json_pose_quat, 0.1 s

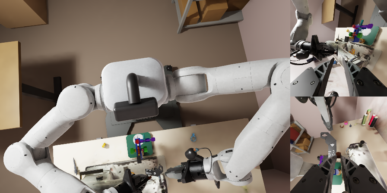R 344 -5 290, -11 73 -67, 98 -3 -20, 14. L 325 81 330, 13 -83 -55, -15 53 -83, 29. Camera 113 18 1047, -16 2 -99, 14 99 0
{"right": {"position": [0.344, -0.005, 0.290], "rotation": [0.340, -0.685, -0.606, -0.218], "gripper": 0.014}, "left": {"position": [0.325, 0.081, 0.330], "rotation": [0.022, -0.097, 0.875, -0.474], "gripper": 0.029}}

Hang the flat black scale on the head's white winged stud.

{"right": {"position": [0.344, -0.005, 0.291], "rotation": [0.339, -0.686, -0.606, -0.219], "gripper": 0.000}, "left": {"position": [0.325, 0.079, 0.329], "gripper": 0.028}}
